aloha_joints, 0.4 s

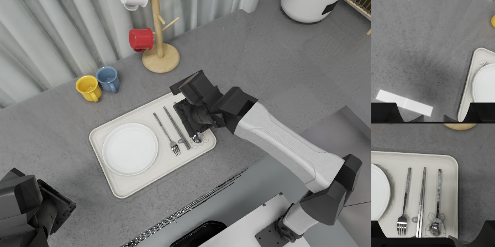R joints 17 101 99 -58 7 12, 391 -195 105, 52 3 -86, 5 -100 -1, 50. L joints -16 92 97 -62 -12 -35, 358 209 136, 56 5 -83, 33 -93 16, 30. Camera 153 -3 758, 36 -23 -90, -52 -86 1
[-0.285, 1.604, 1.690, -1.089, -0.207, -0.612, 0.41, 0.296, 1.763, 1.734, -1.006, 0.118, 0.217, 0.68]

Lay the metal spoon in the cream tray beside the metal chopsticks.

[-0.285, 1.604, 1.690, -1.089, -0.207, -0.612, 0.41, 0.342, 1.591, 1.637, -1.057, 0.113, 0.179, 0.68]
